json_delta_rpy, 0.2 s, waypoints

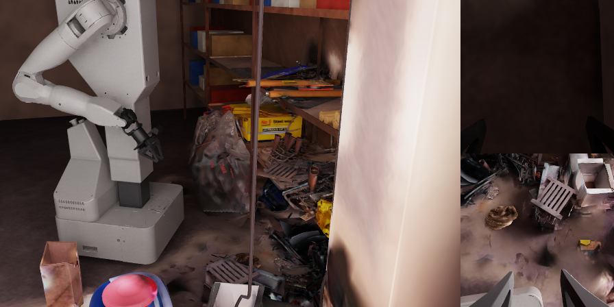R 241 -242 592, 67 -10 -74, -14 -99 0, 42. L -137 356 161, 49 0 -87, 0 -100 0, 89. Base. Head 0 55. Camera 890 -1809 1222, -20 92 -34, 98 21 0

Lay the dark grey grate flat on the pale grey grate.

{"right": {"position": {"x": 0.2, "y": 0.0, "z": 0.1}, "rotation": {"roll": 0.0, "pitch": -0.1, "yaw": 0.0}}, "left": {"position": {"x": 1.5, "y": -5.4, "z": -1.2}, "rotation": {"roll": -0.3, "pitch": 0.0, "yaw": 0.2}}, "base": {"forward": 10.3, "left": 0.1, "turn_left": 0.4}}
